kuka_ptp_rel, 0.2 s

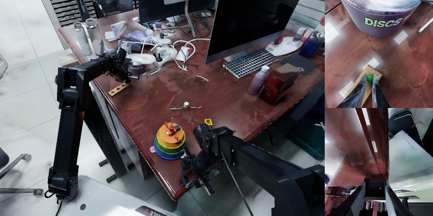R joints 37 101 64 -56 -25 81, 183 -63 22, -32 31 -90, -70 -72 0, 36. L joints 9 135 116 -39 0 0, 578 388 26, 49 9 -87, 17 -99 -1, 14. Camera -43 -61 654, 61 24 -75, 36 -93 0

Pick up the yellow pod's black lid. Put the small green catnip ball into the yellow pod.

R: PTP_REL {A1 -1.47, A2 -3.88, A3 3.85, A4 -6.63, A5 3.29, A6 -4.06}
R: GRIP(0.0)
L: PTP_REL {A1 -2.26, A2 -3.01, A3 -0.75, A4 -2.23, A5 -0.67, A6 -1.43}
L: GRIP(0.0)
